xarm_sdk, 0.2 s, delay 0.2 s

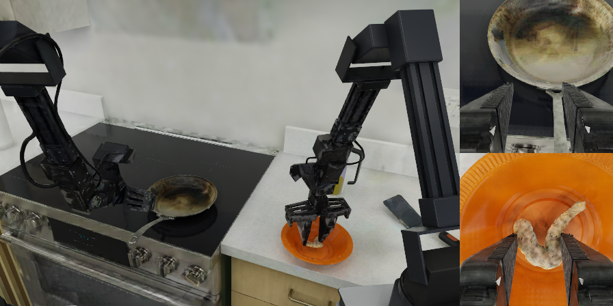R 354 -253 28, 12 1 -99, 11 -99 0, 36. L 439 153 119, 78 -35 -52, -40 -91 0, 42. Camera -289 3 627, 88 -8 -48, -9 -100 0
right.set_servo_cartesian([353.6, -253.0, 27.8, 179.8, -7.0, 6.2])
right.set_gripper_position(465)
left.set_servo_cartesian([439.4, 153.1, 119.1, -179.7, -58.9, -24.2])
left.set_gripper_position(548)

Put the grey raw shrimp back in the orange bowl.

right.set_servo_cartesian([346.3, -254.8, 17.6, 179.9, -5.4, 6.2])
right.set_gripper_position(646)
left.set_servo_cartesian([440.7, 149.3, 126.2, -179.5, -59.7, -24.8])
left.set_gripper_position(539)
